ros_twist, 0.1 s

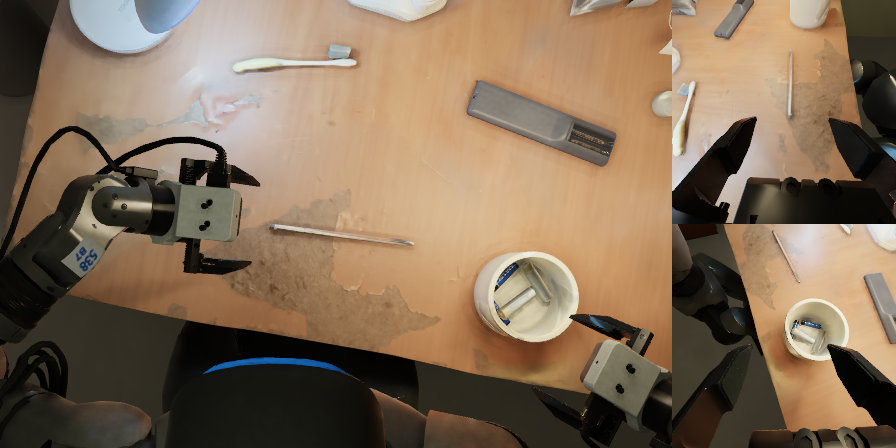R 51 -284 114, 33 58 -75, 86 -51 -1, 81. L 196 44 70, -8 -76 -65, -99 12 -2, 81. Camera 151 3 852, 5 -7 -100, -1 -100 7

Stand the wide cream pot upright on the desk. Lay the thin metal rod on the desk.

finished: true
